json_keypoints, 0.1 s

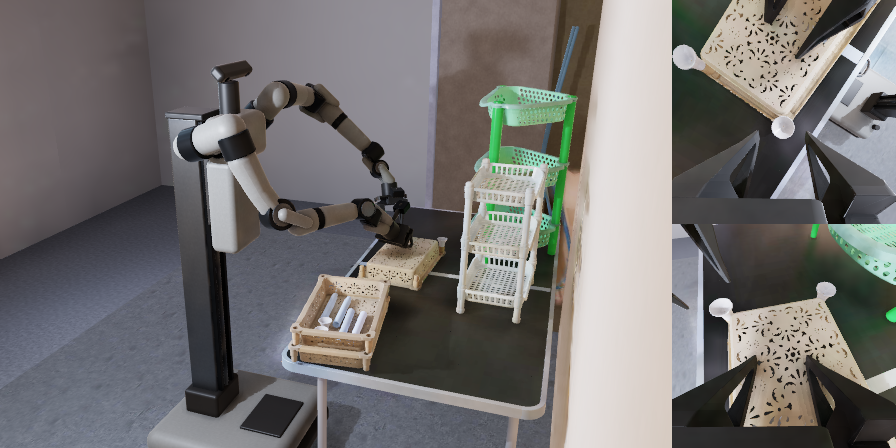R 451 261 64, 24 73 -65, 95 -30 1, 59. L 385 380 86, 23 -36 -90, -85 -53 -1, 58. Camera 918 -1653 842, -32 88 -34, 94 34 0
{"right": {"points": [423.0, 173.7, 141.3, 413.8, 272.6, 63.3, 488.9, 249.0, 64.3]}, "left": {"points": [356.7, 423.4, 194.3, 351.7, 359.5, 85.7, 417.8, 400.5, 86.3]}}

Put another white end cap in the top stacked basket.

{"right": {"points": [422.6, 170.1, 134.9, 412.8, 267.5, 55.0, 488.3, 243.2, 55.5]}, "left": {"points": [356.1, 420.0, 176.1, 351.0, 356.4, 67.4, 416.6, 397.2, 67.9]}}
